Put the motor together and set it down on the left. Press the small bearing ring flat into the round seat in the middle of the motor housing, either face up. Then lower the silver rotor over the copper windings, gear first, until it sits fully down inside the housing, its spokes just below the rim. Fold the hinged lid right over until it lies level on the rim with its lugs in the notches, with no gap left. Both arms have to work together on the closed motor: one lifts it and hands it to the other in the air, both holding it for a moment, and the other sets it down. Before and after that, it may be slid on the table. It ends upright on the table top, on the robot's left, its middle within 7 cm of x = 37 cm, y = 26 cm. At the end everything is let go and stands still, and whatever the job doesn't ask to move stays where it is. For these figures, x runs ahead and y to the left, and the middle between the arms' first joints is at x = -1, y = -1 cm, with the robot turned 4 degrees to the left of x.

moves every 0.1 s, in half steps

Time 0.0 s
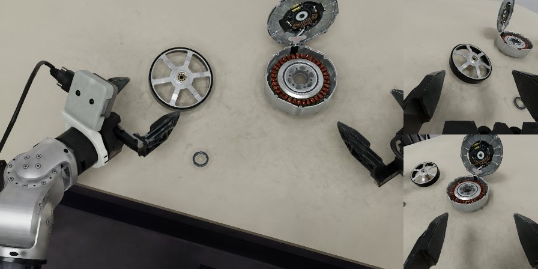C567 R552656328448526581585506553083e566643246 L487656332565530570576484437082e453643253

R471504493489504495489 L477486490
R442506486481508490489 L452472479
R438504484481506488494 L450470479
R436504482479508486488 L449472475
R432510481475510486489 L441478472
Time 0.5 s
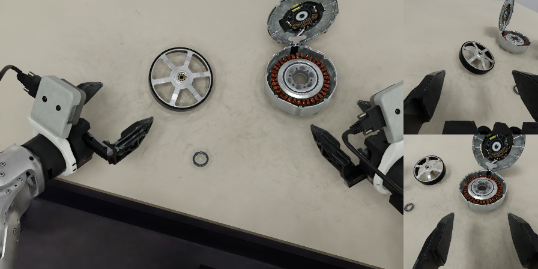C567 R541657325454540579588508547065e562644246 L477653327564531570576485437082e448641250

R438508482477506488494 L445480473
R440510482477508486488 L445480473
R434512478474510484488 L437482470
R440510480479508486494 L441486474
R446514477476508482488 L465488487
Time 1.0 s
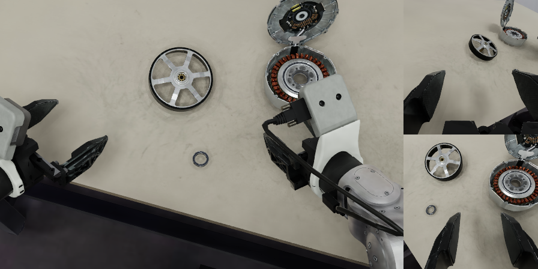C567 R527658322463556574591508540048e553646251 L466651321565531570576484437082e443638244

R437516476474508482489 L486490497
R442512480479506486494 L492494499
R472512485487504489492e465494515 L492496499e498498498
R495508492493502491493e495496507 L492496499e498498498
R494504497e503498506 L494496499e498498498
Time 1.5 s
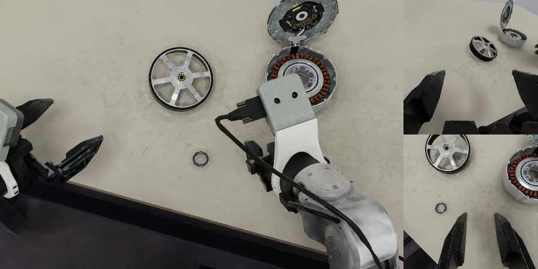C567 R519660319471567569594504535034e544645256 L465650321565530570576484437082e442638243

R492502497e504498504 L496498500e498498498
R494502497e506500501 L496500500e500500500
R494500499e506500501 Le500500500
R494500499e508498501 Le500500500
R496500500e508498501 Le500500500
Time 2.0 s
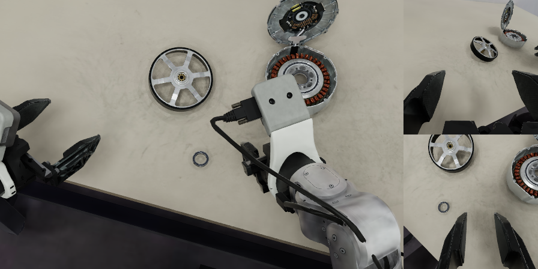C567 R519660319471568568593504536034e544645256 L464650321565530570576484437082e442637243

Re508498501 Le500500500
Re508498501 Le500500500
Re510498501 Le500500500
R473504493491504495500
R473504493492504497500e467496509 Le500500500
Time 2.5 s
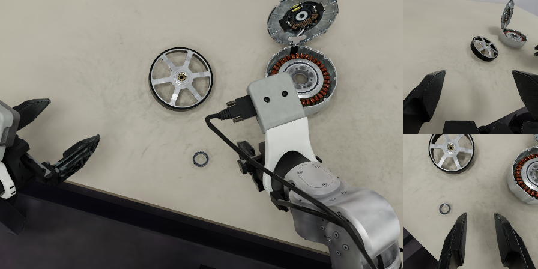C567 R515660319471568567593505536034e544644257 L464650321564530570576484437082e442637243

R485506491492502497500e482496506 Le500500500
R510506499497502494500e508498503 Le500500500
Re508498503 Le500500500
Re508498501 Le500500500
Re510498501 Le500500500
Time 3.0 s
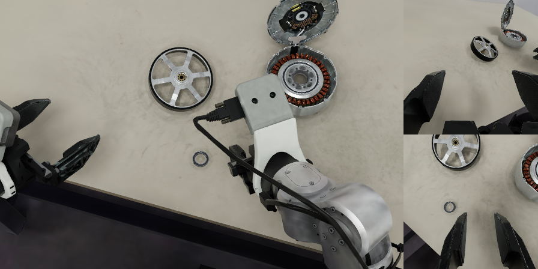C567 R515661318473571565594503535034e543644258 L464650321564530570576484437082e442637243

Re510498503 Le500500500
Re510498503 Le500500500
Re510498501 Le500500500
Re510498501 Le500500500
Re510498503 Le500500500
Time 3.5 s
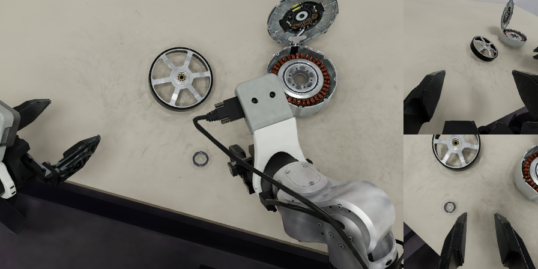C567 R515661318473571566594503535034e544644258 L464650321565530570576484437082e442637243

R479502494492504497500
R477502494492504497500e477496508 Le500500500
R487506493494502497500e490496505 Le500500500
R506506497e514500503 Le500500500
Re512500501 Le500500500
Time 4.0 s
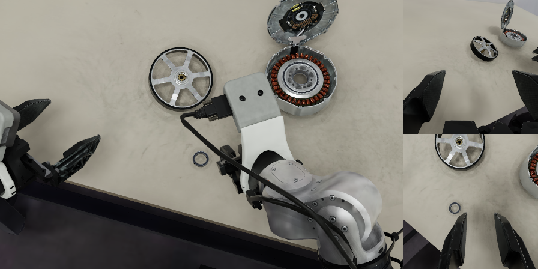C567 R513661318475573564594503534034e542643260 L464650321565530570576484437082e442637243

Re512498503 Le500500500
Re512498503 Le500500500
R483504496494502499500
R481504494494502497500
R489504495494502499500e493496507 Le500500500
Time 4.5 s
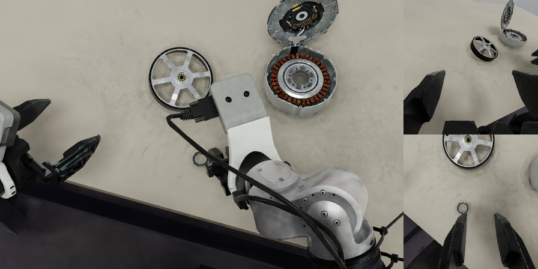C567 R510661317476575562594503533034e541642260 L464650321565530570576484437082e442637243

R506502499e513496505 Le500500500
R487504495494502497500
R485504495
R492504497
hold
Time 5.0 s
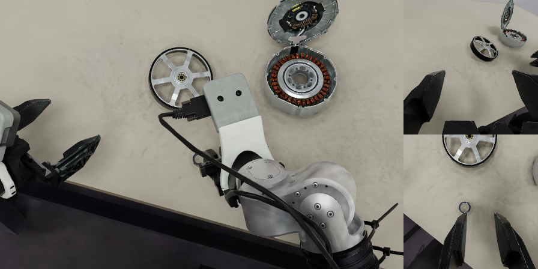C567 R508662316478577560595502532034e540641261 L464650321565530570576484437082e442637243

hold
hold
hold
R486510499496486496500
R472520499493472495500
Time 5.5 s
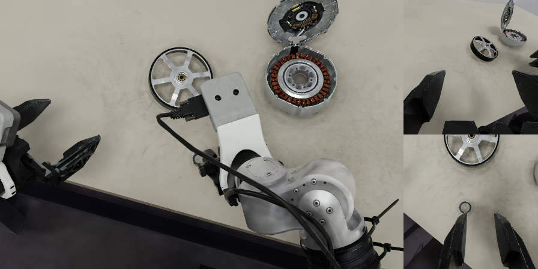C567 R507662316476578558593501537034e541640263 L464650321565530570576484437082e442637243

R474520499493476495500
R478524496491478495500
R482526498492478497500e529476525
R484526500493478495500e531472527
R486522497494484499500
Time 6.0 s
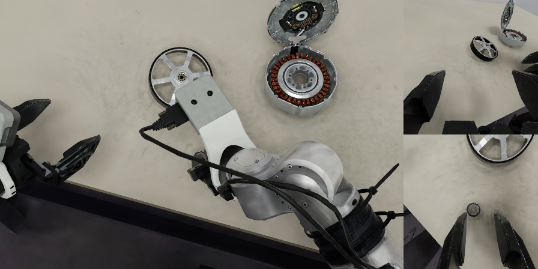C567 R503667316470582549585499553034e546636268 L464650321565530570576484437082e442637243

R485518495496490502500
R496516500
R502514504
R505512506
R505512506
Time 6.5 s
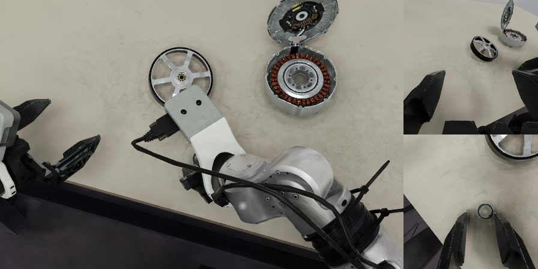C567 R500670315467582546582501557034e547635269 L464650321565530570576484437082e442637243

R505512506
R507508505
R508508503
R510508501
R510508501
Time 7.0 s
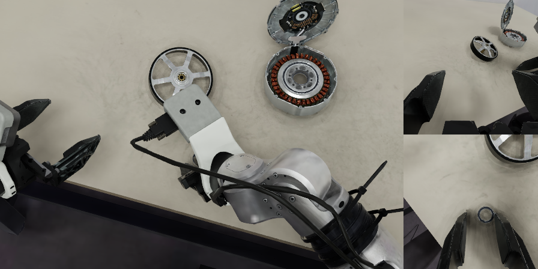C567 R500671316466581548582501557034e547635269 L464650321565530570576484437082e442637243

R510508501
R510508501
R510508499
R510508499
R508508499
R508506497
R508506497
R508506497
R506506497
R506506499
R506506497
R508508497
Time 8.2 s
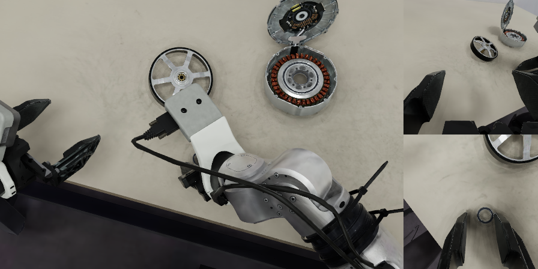C567 R500671316466581548583502556034e547635268 L464650321565530570576484437082e442637243

R508506497498502496481
R508506497498502496481
R504506496496500498489
R499506494496500500495
R499506494496500500495
R500504496498498500495
R500496496498498500505
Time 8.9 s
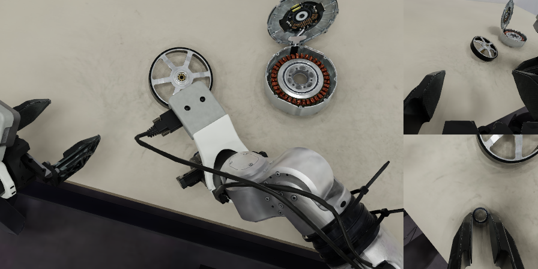C567 R501671317468581549584500555020e547635268 L464650321565530570576484437082e442637243

R497486494
R499480494
R498472498
R494474503
R489476507
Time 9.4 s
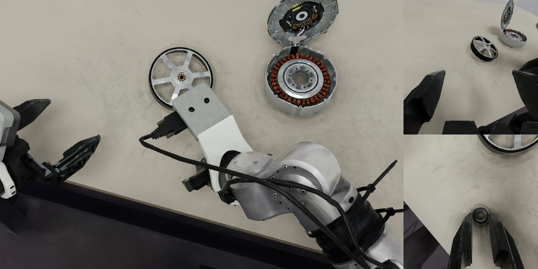C567 R503670315470584545583500555020e547635269 L464650321565530570576484437082e442637243

R487478509506500503500
R487478509506500503500
R487480507507500505500
R489482509505500506500
R489484507504500504500
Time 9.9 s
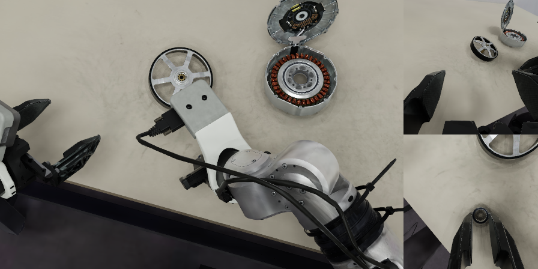C567 R502668316469583547583500555020e546635269 L464650321565530570576484437082e442637243

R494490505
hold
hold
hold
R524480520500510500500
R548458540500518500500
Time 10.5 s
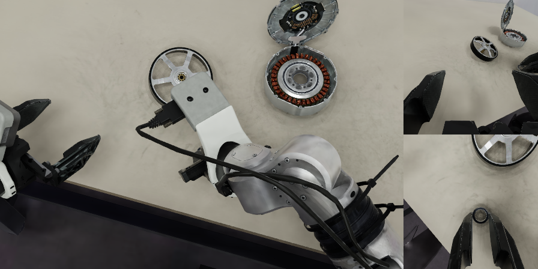C567 R503665318470582549585500553018e546633270 L464650321565530570576484437082e442637243

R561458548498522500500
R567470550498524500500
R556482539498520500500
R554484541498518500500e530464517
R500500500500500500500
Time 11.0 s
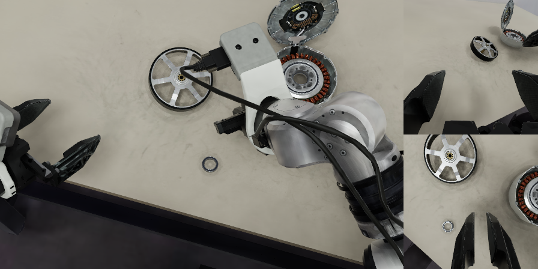C567 R516658328477582553592500539015e550628274 L464650321565530570576484437082e442637243

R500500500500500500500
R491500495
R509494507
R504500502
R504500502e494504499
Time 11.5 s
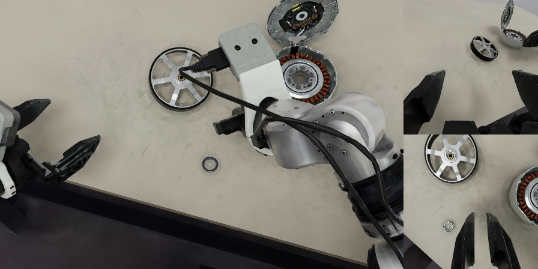C567 R514658327476582553591501540015e551627274 L464650321565530570576484437082e442637243

R490508479500494500514
R482516462500490498512
R473516454500486498506e509518485
R479506470500490500500e514504495
R479510474500490500508
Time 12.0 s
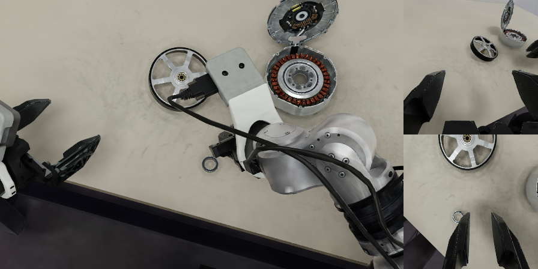C567 R511661321474582551589500546026e551631272 L464650321565530570576484437082e442637243

R480514476500492500508
R484516475500492500500
R486514479500494500500
R488510483500494500500
R490510485e508498499
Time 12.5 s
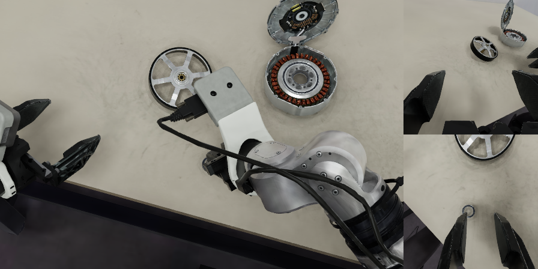C567 R508664317471582549587500550034e552633270 L464650321565530570576484437082e442637243

R490510485500496498500e508498499
R486510483498494500500
R489506487
R491504491
R495504494
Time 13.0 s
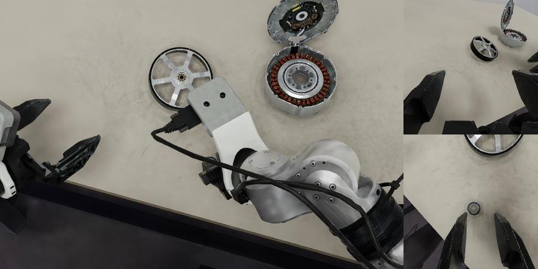C567 R507665315471582549585500552034e552633269 L464650321565530570576484437082e442637243

R496504496
R498502496
R498502496
R498502496
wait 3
R496510500
R492518503
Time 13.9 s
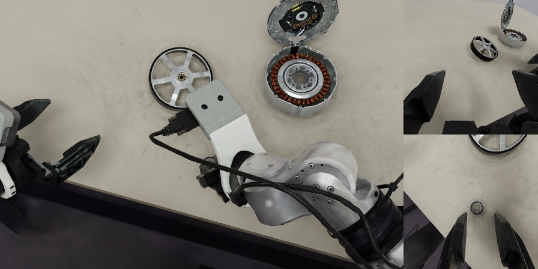C567 R506666314469582548585501553034e552633269 L464650321565530570576484437082e442637243

R493522507
R499518506
R502516504
R502516504
R502516504
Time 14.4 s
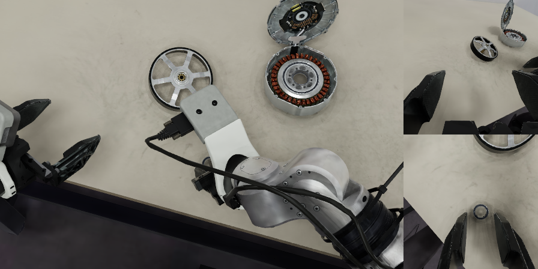C567 R505669314469582548585501553034e552634269 L464650321565530570576484437082e442637243

R504516504
R504516502
R504512504
R504508504
R506508501
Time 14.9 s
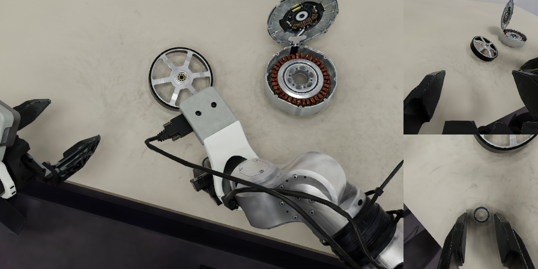C567 R504671315469582549585502552034e552634269 L464650321565530570576484437082e442637243

R508508499
R508508499
R508508499
R506508499
R506506497
R506506497
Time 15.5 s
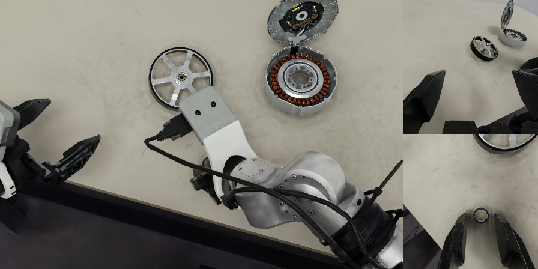C567 R504671315469581549585501552034e551634269 L464650321565530570576484437082e442637243

R504506496
R504506496
R504506498
R502506496
R504506498
R502504498
R502504498
R502504498
R502504498
R502504498
R502504498
R502504498
R502504498500500498478
R502504498500500498478
R497504494498498500488
R497504492496498502493
